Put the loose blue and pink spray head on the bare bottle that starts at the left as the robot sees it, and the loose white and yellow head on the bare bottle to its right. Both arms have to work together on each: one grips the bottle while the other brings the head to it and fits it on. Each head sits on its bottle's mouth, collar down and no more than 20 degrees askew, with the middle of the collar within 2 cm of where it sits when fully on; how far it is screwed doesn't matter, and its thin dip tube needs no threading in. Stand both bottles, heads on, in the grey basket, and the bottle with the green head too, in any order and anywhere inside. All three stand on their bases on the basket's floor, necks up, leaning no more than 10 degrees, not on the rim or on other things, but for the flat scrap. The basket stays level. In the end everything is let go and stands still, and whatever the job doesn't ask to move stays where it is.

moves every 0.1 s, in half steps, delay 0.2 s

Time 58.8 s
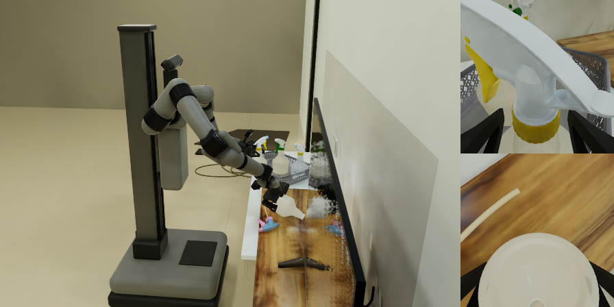C520 R553710668525586543552450570084e486616601 L543698795586520454453500412058e464623781

R502498498500500500460
R500498500500500500460
L479494512
L458488524
L437486533502500502500
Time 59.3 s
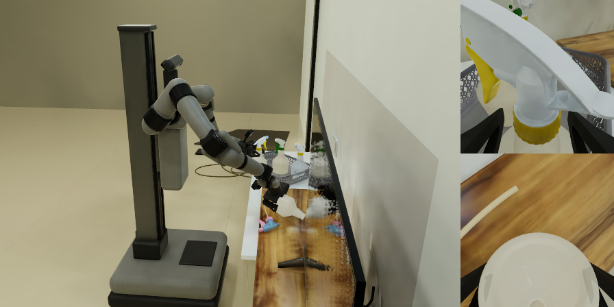C520 R553710668526586543552450569082e486616601 L543698795586520453452500412058e464623781

L426492526500502504500
L441496516
R498478500 L446510487499508510500
R498456500 L446518461495514515500
R500446498 L443520452495516515500
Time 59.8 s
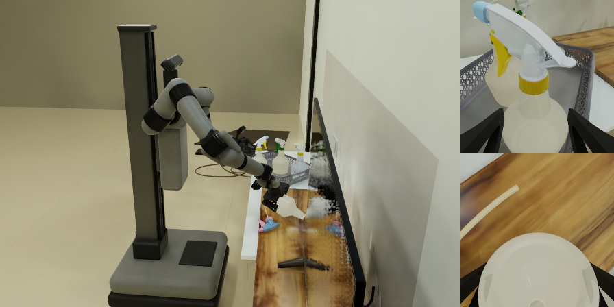C520 R553710668526586544552450569082e485616600 L530695800585522451450500413058e460618783

R503452494497500492490 L447520449495516515500
R496458500496498484490 L452520443496518517500
R487462509496496482490 L456520442496516517500
R491474513498496476490 L474514440495514515500
R495488513497496472490 L487510435495514515500
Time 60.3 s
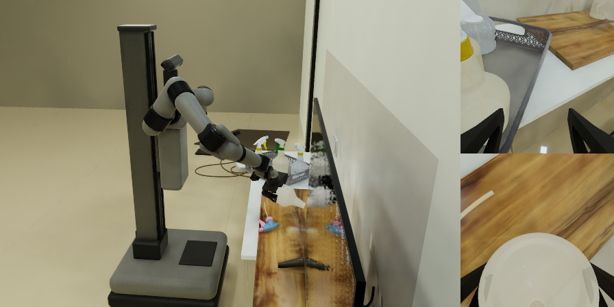C520 R552698671530584544547446570082e484610597 L517701786572530437438488423058e459614784

R489500515497494474490 L493508432495516515500
R488498519500494476490 L509502435497512512500
R490496521499494474490 L524498437497510510500
R485500526500494476490 L533494434497510508500
R485502526500494476490 L538494438497508508500
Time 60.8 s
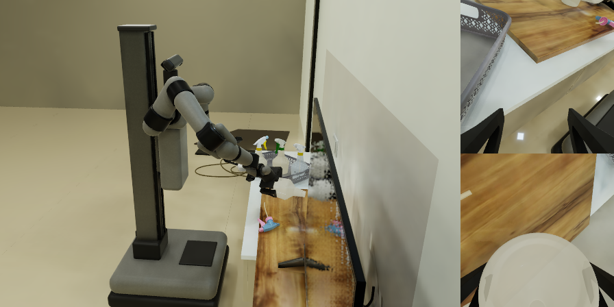C520 R552695676548575545530438572082e483609596 L515704769558536427430477433058e461610784

R487498531499492474490 L540494436497508508500
R485498532499492474490 L544492435497508506500
R483498532499494474490 L544490437497508506500e502494504
R483498532501494474490 L546488435497508508500e502498504
R483498534502492476490 L536492440497506508500
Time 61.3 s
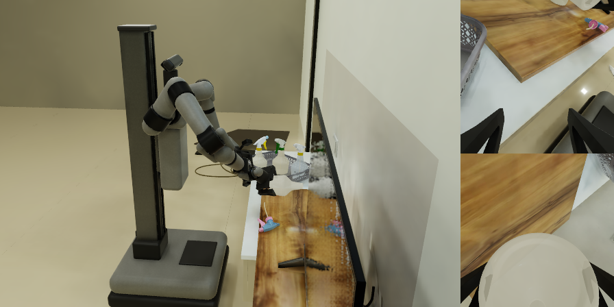C520 R550695681562563546512435575082e483613598 L524702754548539421426470440058e463607783

R485498530500492476490 L527494447499508512500
R489498525499494474490 L540482440497510510500
R487498528499494474490 L553468434495510507500
R485500530499492474490 L546466439495512509500
R485500530499492474490 L538464438495514511500
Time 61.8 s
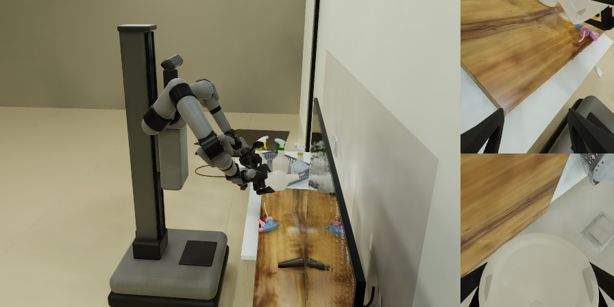C520 R547693687573547549492434575082e483619601 L534700740537542417425462447058e466606783

R485500530500494476490 L540458440495514509500
R483500530500492476490 L540452442493514509500
R485500530499492474490 L534452442493516513500
R487500526499494474490 L534448442493516513500
R485500528500494476490 L535444446493516511500
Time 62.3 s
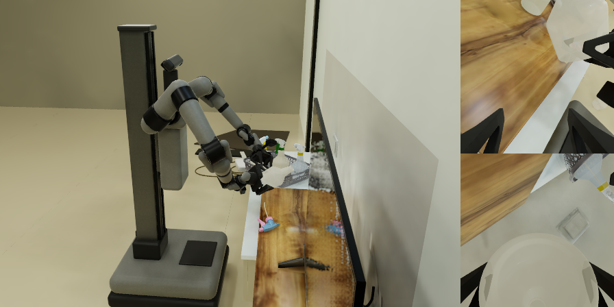C520 R545693694579530554472439574082e484626607 L543692727523542412424452457058e471606781

R485500530500494476490 L533442448493516511500
R487500526498496478490 L531448455495514511500
R490500519499498486490 L521464468497508506500
R493500511 L515472472497508506506
Re494506497 L512476477497508508506
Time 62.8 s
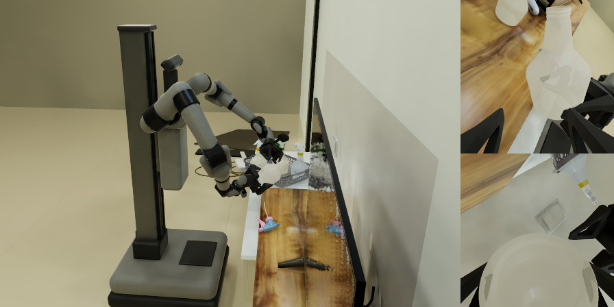C520 R542692700581513557457447573082e485632613 L551679715507540409424443469058e477606778

Re493506495 L513478474497508506500
R500504496 L516474476496506502500
R499506492 L510482483498506504500
R499504494 L505488487498504504500
R500502496 L507488487498504502500
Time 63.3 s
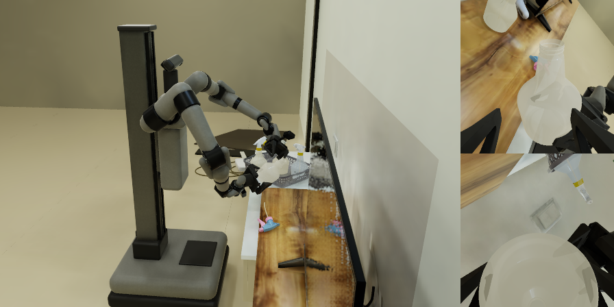C520 R542692701581511558455448573082e484634614 L554674711500538408426438474064e481606776

L507488487
L507488487498504502500
L507488487
L505490491
L502496496
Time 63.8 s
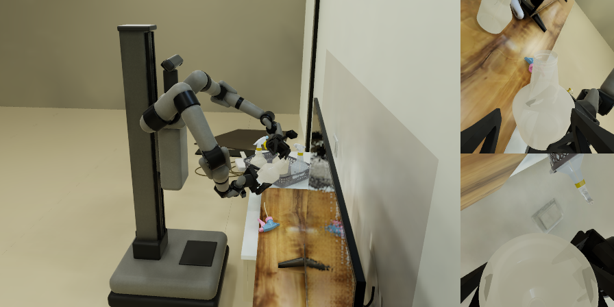C520 R542692701581512558456448573082e484634613 L555672708496538407427436477064e483606774

L498498498
hold
L496504480
L492508463
L490512445
L485516435
L490518441
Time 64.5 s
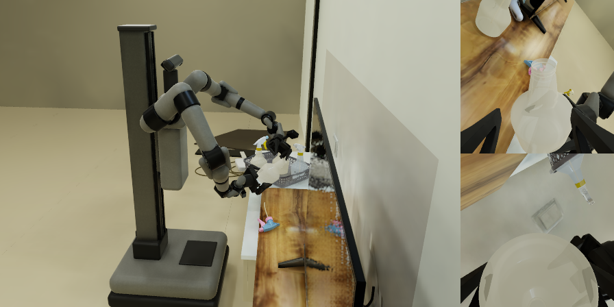C520 R542692701581512558456448573082e484634613 L556671705496538407426437477064e484607773

L490520447
L492518459
L491514469
L494508483
L493506491
